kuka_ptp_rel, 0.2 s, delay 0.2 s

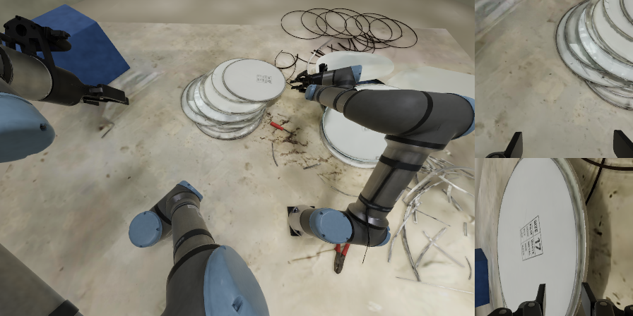R joints -97 -137 -81 -25 142 32, 787 -352 124, 37 74 -55, -25 -50 -83, 38. L joints -44 -53 -111 -86 69 41, 373 385 429, 48 -2 -88, 0 -100 2, 87. Camera 65 21 772, 34 -3 -94, -2 -100 2

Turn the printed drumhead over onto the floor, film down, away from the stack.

R: PTP_REL {A1 -0.03, A2 0.01, A3 0.03, A4 -0.09, A5 0.00, A6 -0.05}
R: GRIP(37.5)
